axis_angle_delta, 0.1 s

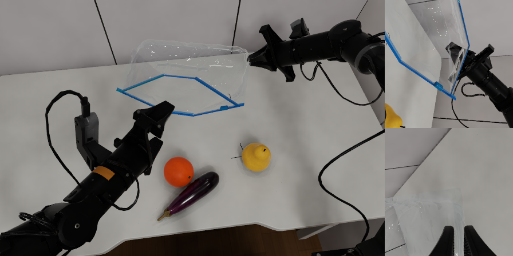R 500 -191 194, 45 64 -62, -33 -53 -78, 7. L 271 58 292, 77 -58 -27, 12 -28 95, 100. Camera 4 30 751, 49 -6 -87, -12 -99 0

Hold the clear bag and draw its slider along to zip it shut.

right position: 0.4 1.0 -1.6; rotation: 0.14 0.84 -0.52 5.7; gripper: 0.0
left position: 0.6 -2.0 -1.6; rotation: -0.62 0.35 0.70 7.3
